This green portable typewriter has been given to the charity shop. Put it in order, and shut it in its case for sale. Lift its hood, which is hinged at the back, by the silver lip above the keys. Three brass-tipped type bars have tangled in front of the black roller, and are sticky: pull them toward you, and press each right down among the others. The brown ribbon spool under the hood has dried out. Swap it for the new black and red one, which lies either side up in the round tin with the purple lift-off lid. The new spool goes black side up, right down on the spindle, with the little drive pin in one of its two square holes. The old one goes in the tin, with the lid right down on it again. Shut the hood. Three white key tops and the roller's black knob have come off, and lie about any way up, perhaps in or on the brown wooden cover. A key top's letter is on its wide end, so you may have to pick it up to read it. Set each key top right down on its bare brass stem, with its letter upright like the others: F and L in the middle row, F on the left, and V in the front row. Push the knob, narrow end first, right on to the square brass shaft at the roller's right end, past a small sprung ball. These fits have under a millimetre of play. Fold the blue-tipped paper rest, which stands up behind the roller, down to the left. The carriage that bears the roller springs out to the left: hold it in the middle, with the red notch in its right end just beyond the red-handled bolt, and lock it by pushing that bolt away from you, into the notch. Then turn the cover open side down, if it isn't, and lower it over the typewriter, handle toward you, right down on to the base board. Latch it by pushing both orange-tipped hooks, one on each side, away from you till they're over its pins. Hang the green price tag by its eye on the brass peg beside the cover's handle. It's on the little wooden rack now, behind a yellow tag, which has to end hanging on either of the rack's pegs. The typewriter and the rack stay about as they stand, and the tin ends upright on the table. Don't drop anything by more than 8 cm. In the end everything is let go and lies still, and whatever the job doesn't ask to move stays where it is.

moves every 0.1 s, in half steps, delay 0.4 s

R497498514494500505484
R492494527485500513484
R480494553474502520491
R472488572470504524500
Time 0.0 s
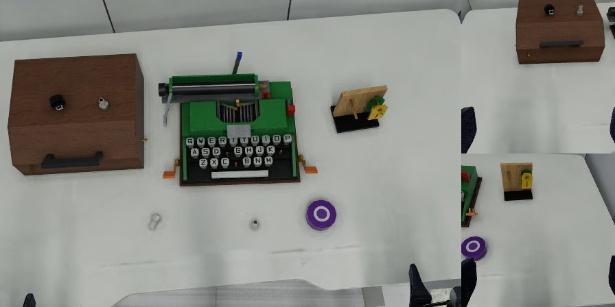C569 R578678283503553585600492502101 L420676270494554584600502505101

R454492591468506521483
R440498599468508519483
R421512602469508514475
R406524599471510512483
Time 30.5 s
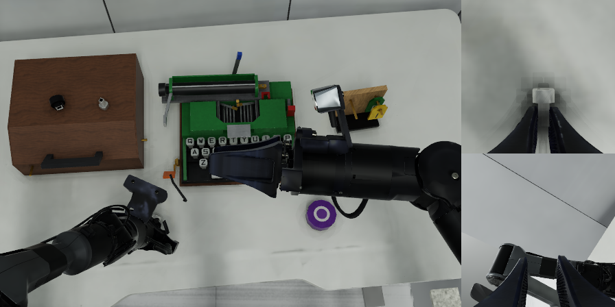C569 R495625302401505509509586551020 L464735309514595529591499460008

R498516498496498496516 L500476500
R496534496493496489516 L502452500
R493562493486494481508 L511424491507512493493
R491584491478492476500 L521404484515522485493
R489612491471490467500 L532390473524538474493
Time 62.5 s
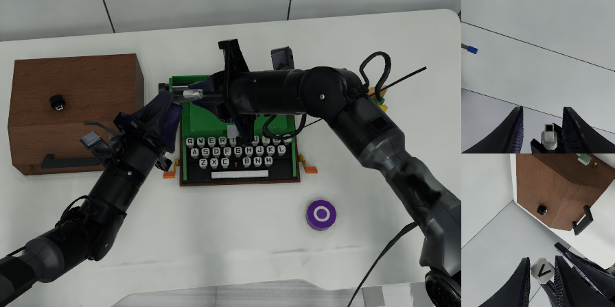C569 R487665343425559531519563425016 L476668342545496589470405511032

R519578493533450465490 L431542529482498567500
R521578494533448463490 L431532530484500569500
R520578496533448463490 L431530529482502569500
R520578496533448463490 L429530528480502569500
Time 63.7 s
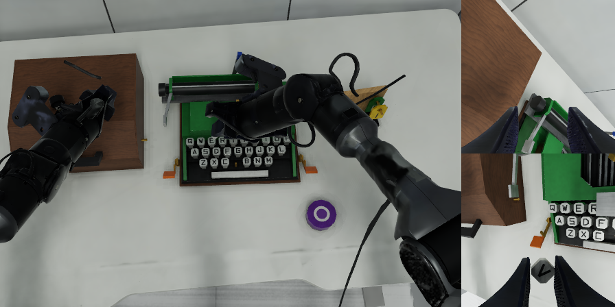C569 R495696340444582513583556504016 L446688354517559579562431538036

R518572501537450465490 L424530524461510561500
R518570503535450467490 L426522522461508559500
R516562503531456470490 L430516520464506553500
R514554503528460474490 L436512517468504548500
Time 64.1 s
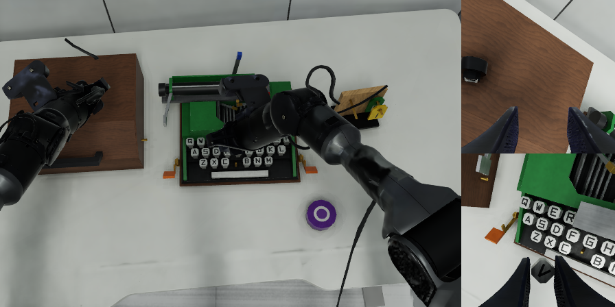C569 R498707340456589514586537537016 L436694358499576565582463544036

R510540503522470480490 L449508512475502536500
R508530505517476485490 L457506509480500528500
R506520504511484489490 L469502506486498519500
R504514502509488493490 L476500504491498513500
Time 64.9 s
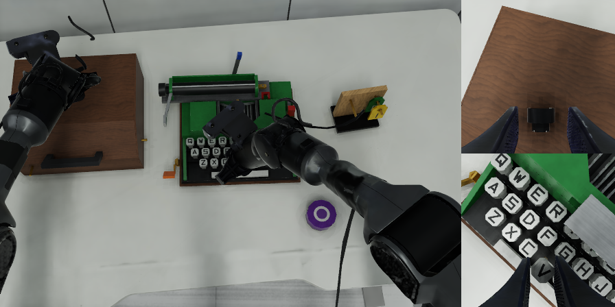C569 R502722340471593523569504572016 L421700363467585540590515541036

R502504502 L490498501
R502504500 L490498501
L492500501
L494500500
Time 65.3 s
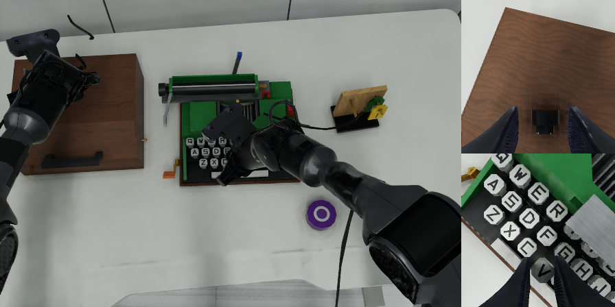C569 R502722340471593524568502574016 L420700363466585539590518541036

L494500500
hold
hold
hold
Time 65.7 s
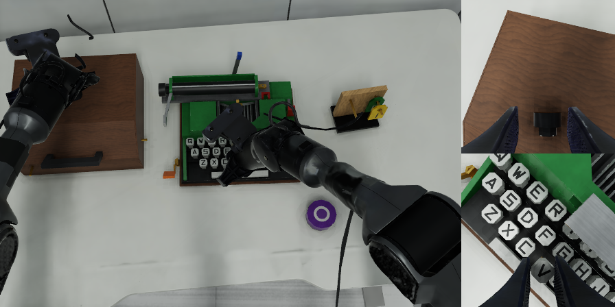C569 R502723340472593525567501574016 L420700363465585540590519540036

R500506500
R502512502
R502510502
R502506502
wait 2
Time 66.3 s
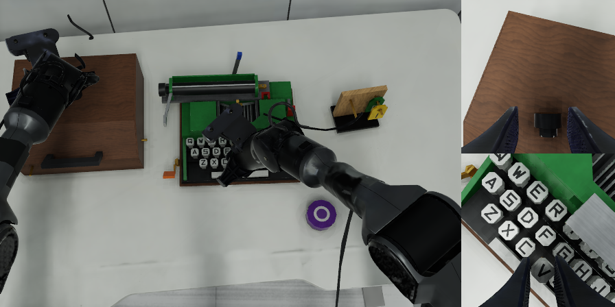C569 R502723340472593525567501574016 L420700363464585540589519541036

hold
R500504500
R500508500
R500510500
R500512500
R500508500
R500506500
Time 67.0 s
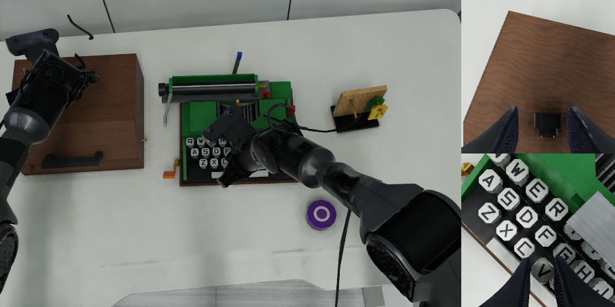C569 R502725340472593525567500574016 L420700363464585540589519541036

R500506500
R500504500
R500504500
R500506500
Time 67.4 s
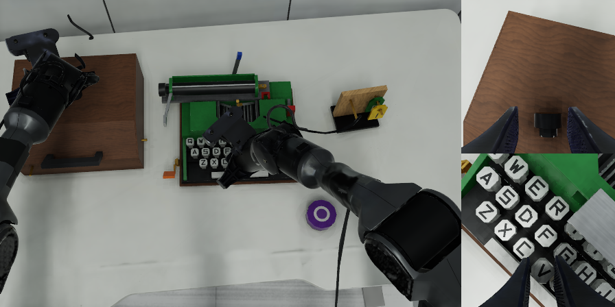C569 R502726340472593525567500574016 L420700363464585540589519541036

R500506500
R500504500
R500504500
R500504500
R500504500
R500504500
R500504500
R500504500500500500514
R500504500500500500506
R500504500
R502504504
R502504502
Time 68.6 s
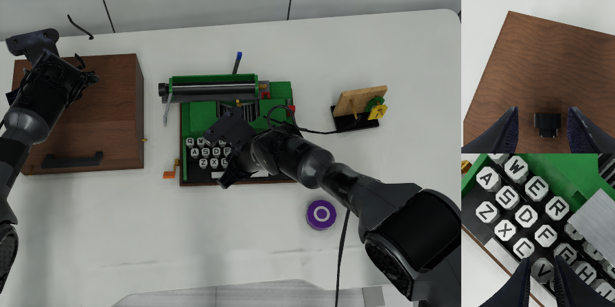C569 R502726340472593525567501574017 L420700363464585540589519541036

R502504502
R502504502
R502504502
R502504502
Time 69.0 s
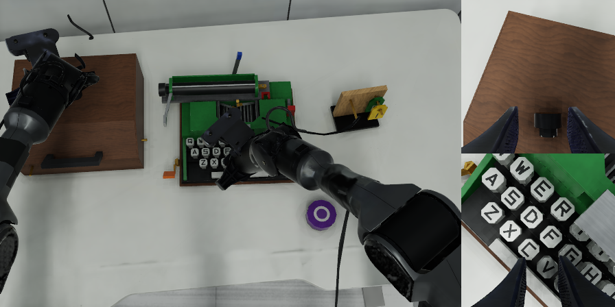C569 R502726339471592525567501574022 L420700363464585540589519541036

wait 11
L500514500500502500500
L500526500
L498534500
L500534502
L500528504500504500500
L502524504
L502522504
L502524504
L502524504
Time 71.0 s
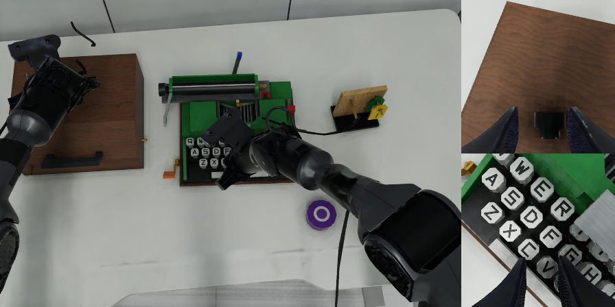C569 R502726339471592525567501574022 L419704363464585539589519541036

L502518502
L502512502
L502508502
L504508502
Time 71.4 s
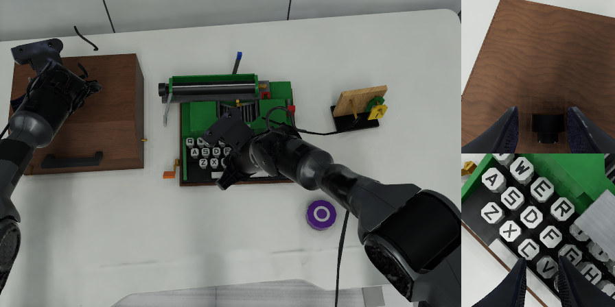C569 R502726339471592525567501574022 L419707363464585539590520540036

L504508502
L502508502
L502506502
hold
hold
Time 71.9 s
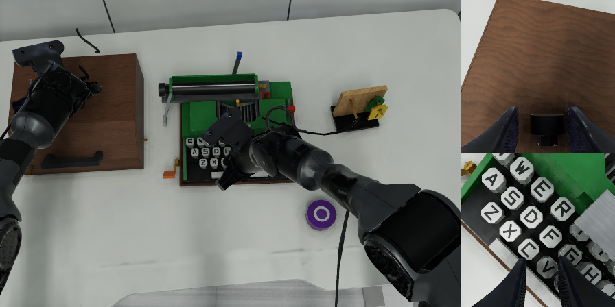C569 R502726339471592525567501574022 L419708363464585539590520540036

hold
hold
hold
hold
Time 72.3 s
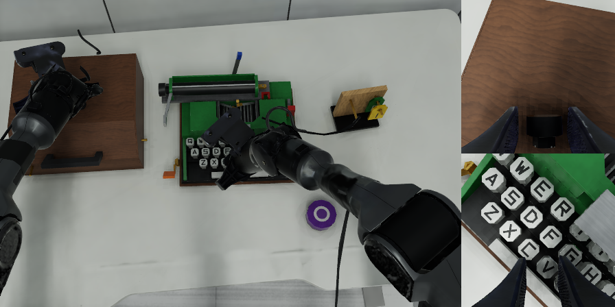C569 R502726339471592525567501574022 L419709363465585539590519539036

L500500500500500500492
L500500500500500500492
L500500500500500500485
L500500500500500500485
L500500500500500500485
L500500500500500500492
L500500500500500500492
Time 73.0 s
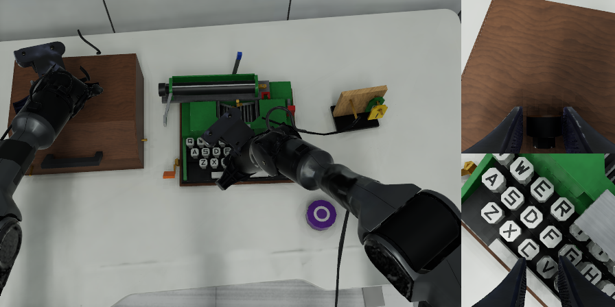C569 R502726339471592525567501574022 L419709363465585540590519539028

L500500500500500500492
hold
hold
hold
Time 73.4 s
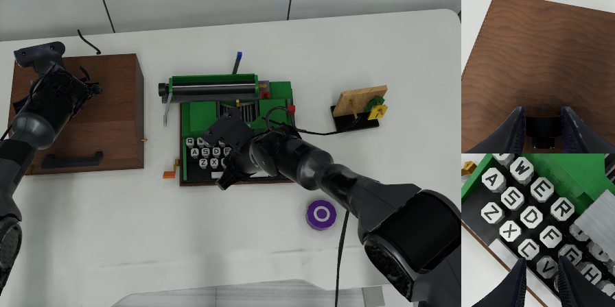C569 R502726339471592525567501574022 L419709363465585540590519539026

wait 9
R504486500 L502480498
R506470500 L504458498
R523466492500506500500 L515454489500508496490
R540460483502512502500 L526452482500514494490
R556452473504516504500 L545466466501526490490
R565450465505520506500 L560486453497536488490
R561450469507520507500 L587498439497550482490
R554454472507518507500 L604500432498558478490
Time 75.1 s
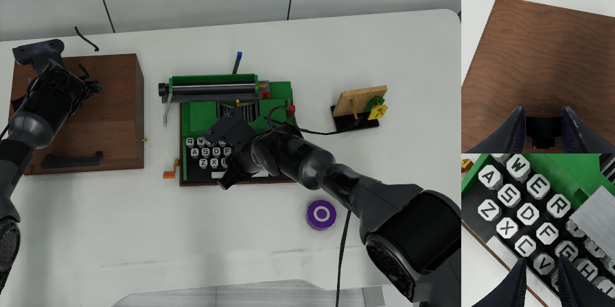C569 R504725339472593525568501573022 L420706363466585540591519538026

R540460481508514505500 L616502427500564476490
R529466486508510505500 L620504426500566476490
R519470492506508504500 L627512424502568476490
R513472493504506504500 L631518422502568476490
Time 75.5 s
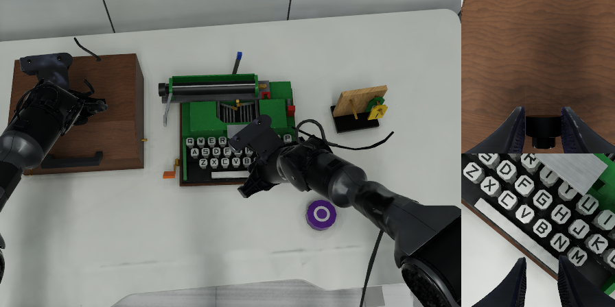C569 R514720334474592529575501566022 L428705354479588542597513520026

R506476497504504504500 L637532423502566476490
R502478498 L643542425500566476490
R500478498 L640548429502560478490
R500478498 L636554435502556480490
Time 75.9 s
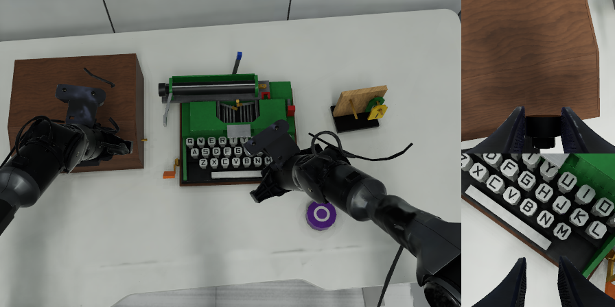C569 R519718331474591532578500562022 L446708341506590542599500484026

R500478498 L621556440501550484490
R500484498 L609552447499544486490
R500492498 L590540455501536488490
R500498496 L579534460501532490490
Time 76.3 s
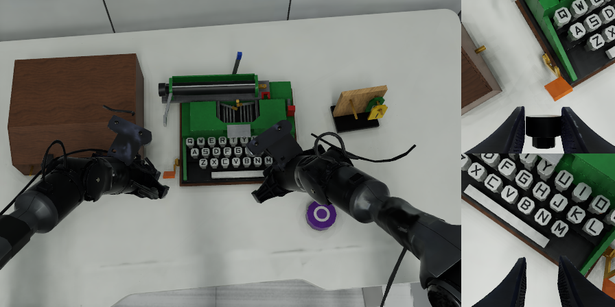C569 R519717331474591533579500561022 L467716328532589534586488451026

L561524471501524492490
L546516478501518492490
L533508485500512494490
L527502490500510494490
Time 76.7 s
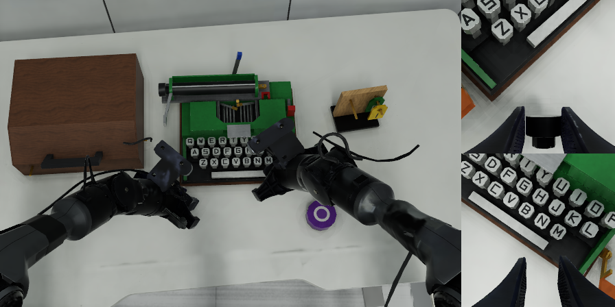C569 R519715332473590535579500561022 L484725319545586524571482432026

L521500492500506496490
L516496495
L514494495
L512494495
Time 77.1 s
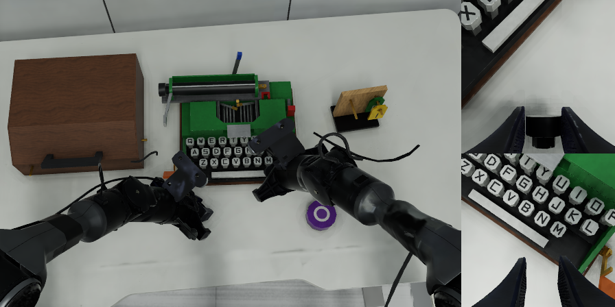C569 R520715331473590534580501561022 L489729316549585520564480426026

L512494495
L512494497
L510496497
L508496501
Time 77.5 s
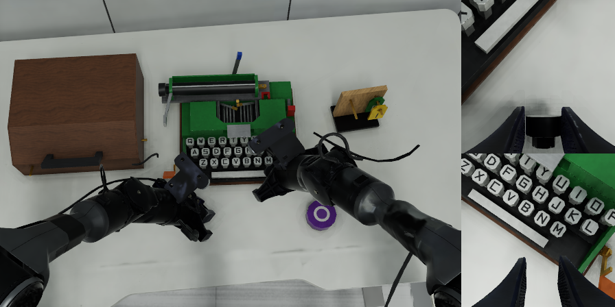C569 R520715331473590534580500561022 L490729315550585519564479426026

L506496502
L504496502
L502498502
hold
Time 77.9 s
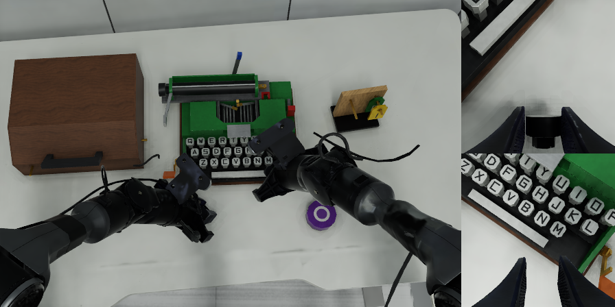C569 R520715331473590534580500561022 L491729315550584519563479425026

hold
L500506502
L500512502
L500518502
L498518502
L498518500
L496520500
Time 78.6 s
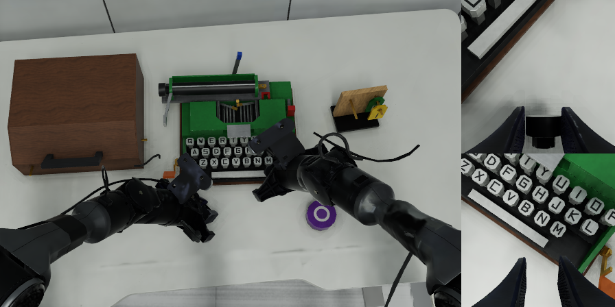C569 R520715331473590534580500561022 L491729315551584519563479425026

L494516500
L494512498
L492508495500500502514
L492508495500500502512
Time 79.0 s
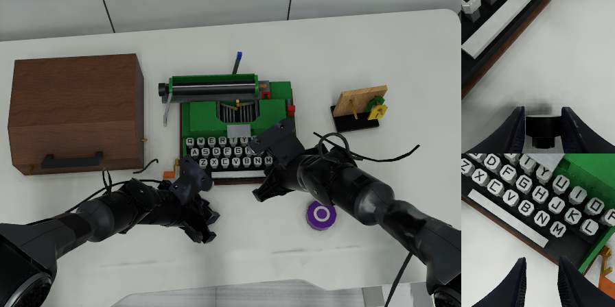C569 R520715331473590534580500561022 L492731315552584519562478425026

L492508495500500504507
L493508493
L493508493
L495506494
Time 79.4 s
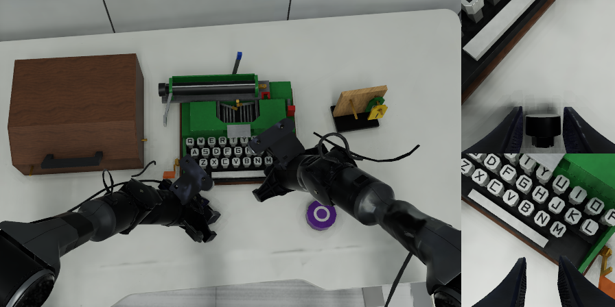C569 R520715331473590534580500561022 L492732316552583520562479425033

L496504496
hold
hold
hold
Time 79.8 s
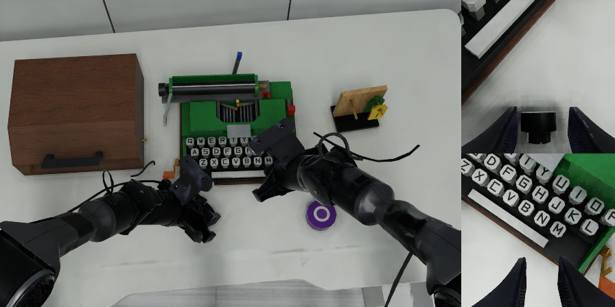C569 R520715331473590534580500561022 L492732316551584520563480424037

L500500502490506501500
L502500504480512502500
L504498504475514510500
L502496506475512516500
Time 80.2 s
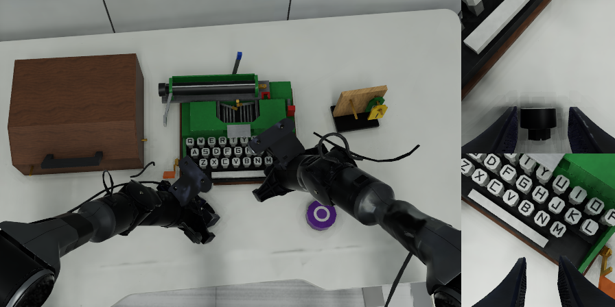C569 R520715331473590534580500561022 L491733316550584520563480425037

L499496508480504528500
L497498508483498537500
L498496504490496527500
L498496500495498516500
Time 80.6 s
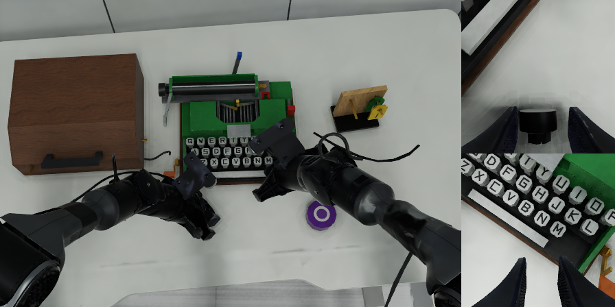C569 R520715331473590534580500561022 L492734316548587509559476423037

L500496500
L504496502
L506494504
L506492504
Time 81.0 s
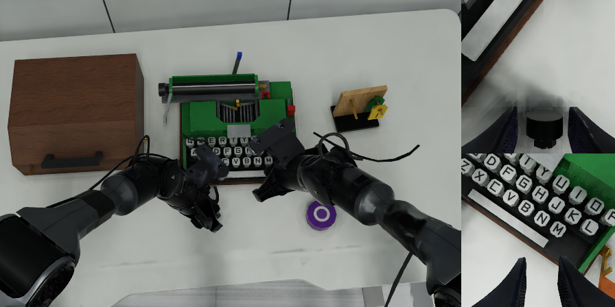C569 R520715331473590534580500561022 L491734317533594502563479425037

L504494502
hold
hold
hold
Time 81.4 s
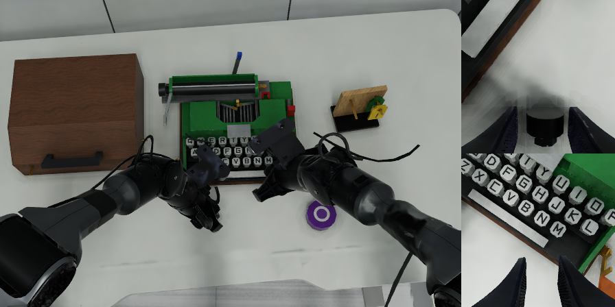C569 R520715331473590534580500561022 L491734316532595501563480425037

L500500500500500498492
L500500500500500500492
L500500500500500500485
L500500500500498500488
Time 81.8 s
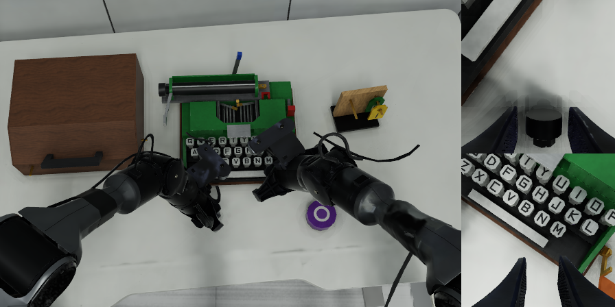C569 R520715331473590534580500561022 L491733317532595501563479425037

L500500500500500500492
L500500500500500500492
L500498500510510503492
L500494500517520507490
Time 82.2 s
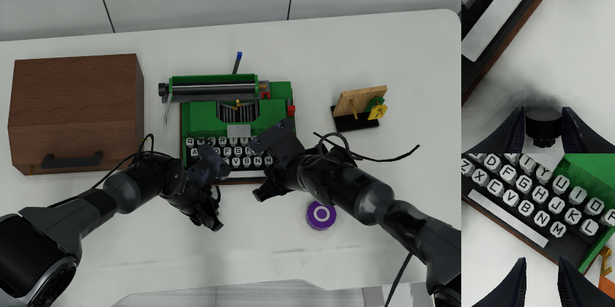C569 R520715331473590534580500561022 L491733317532595501563479425026

L498494500523530512490
L496494500527534512490
L496494502529534512490
L498494504529534510490
L500494506531534511490
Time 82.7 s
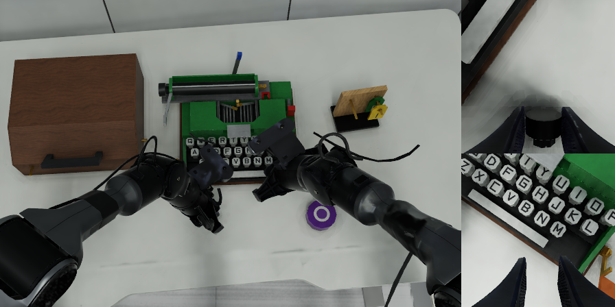C569 R520715331473590534580500561022 L491733316530595502559483421026

L500496506531534511490
L500496504529534512490
L500496504529534512490
L500500504521522508490
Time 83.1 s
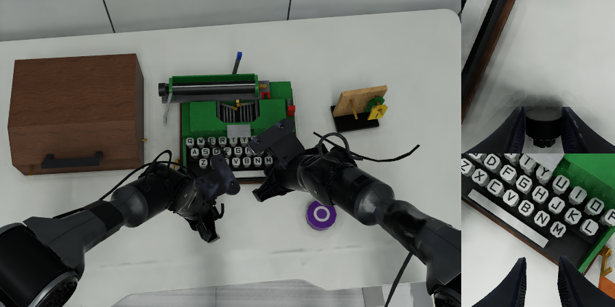C569 R520715331473590534580500561022 L491734316524597510544498410026

L500504502512512503490
L498504502506504498490
hold
hold
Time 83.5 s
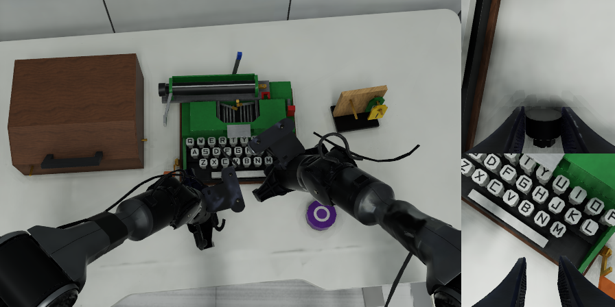C569 R520715331473590534580500561022 L491734316520596520526514404026

hold
hold
hold
hold
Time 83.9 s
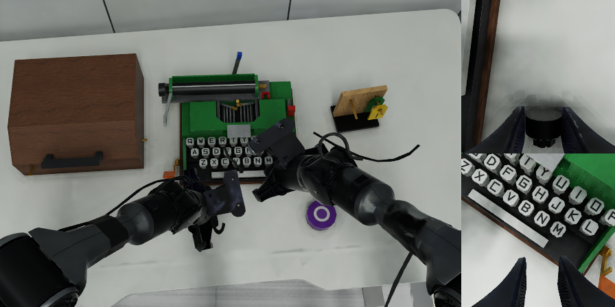C569 R520715331473590534580500561022 L491734316520595522522518404026

hold
hold
hold
L498502498498500502514
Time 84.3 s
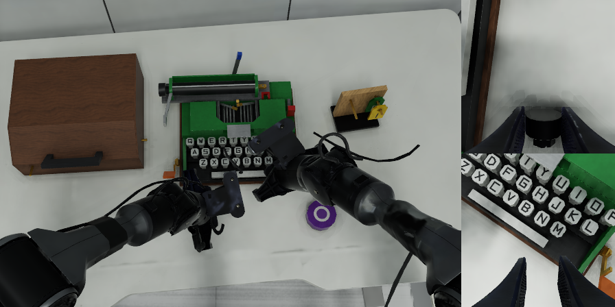C569 R520715331473590534580500561022 L491734316521595523522519404026

L498502498500500502511
L498502500500498502507
hold
hold
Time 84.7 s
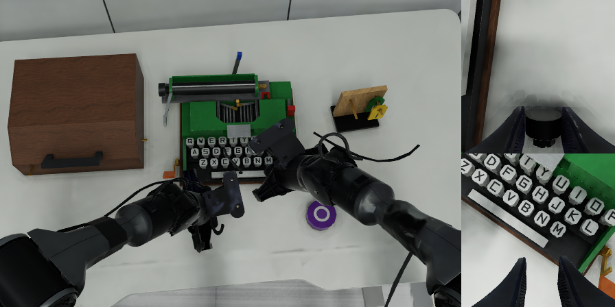C569 R520715331473590534580500561022 L491734316521595524522519404028

hold
hold
L504496500
L504496500
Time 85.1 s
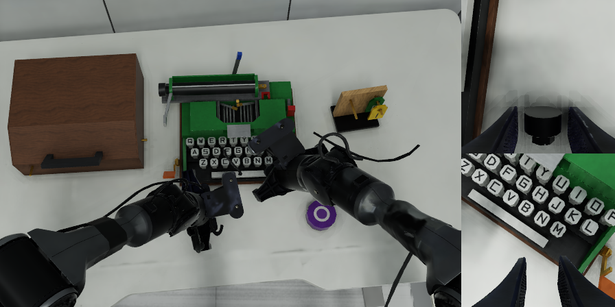C569 R520715331473590534580500561022 L490734316520595523523519404036

L504496502
L504496502
L504496502
hold
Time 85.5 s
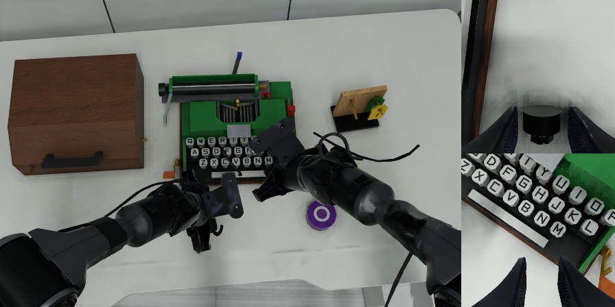C569 R520715331473590534580500561022 L490734316519595523523518404036

hold
hold
hold
L496480496
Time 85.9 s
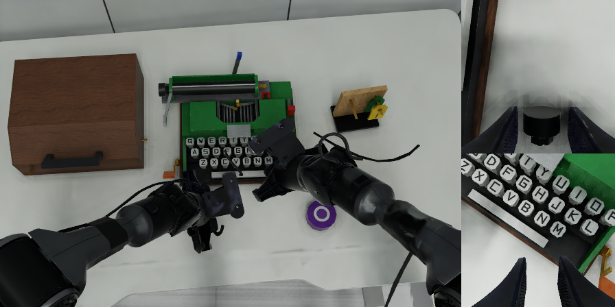C569 R520715331473590534580500561022 L491734316520595523523519404036

L491458489
L481444484500496498500
L471440484500492494500
R490504495498490496518 L448450476501478490500
R481508490498480494518 L426458472501464486500
R465516481497464490510 L404456470501448482500
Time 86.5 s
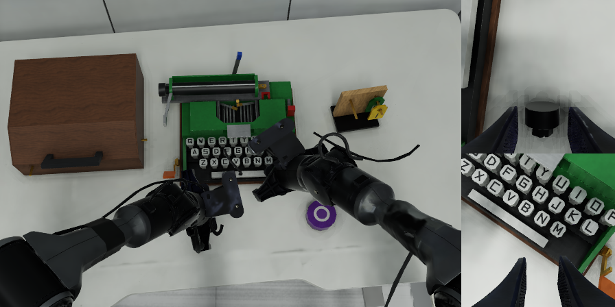C569 R520715331473590534580500561022 L490731316519595524523519405036

R454526472493450485500 L396450475506442478500
R444530467491442483500 L392446477508438477500
R441530465491438483500 L390446475508438475500
R441530463491436483500 L398450476508442477500
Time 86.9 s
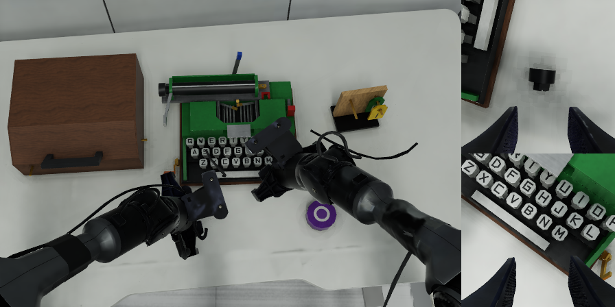C569 R518715331473590534576499565039 L482722311521594526535518408036

R441532463491436483500 L408454476508446479500
R441530461491436483500 L421462480505454482500
R443530461492436481500 L428470478503462486500
R445530461491436483500 L443480481501472490500
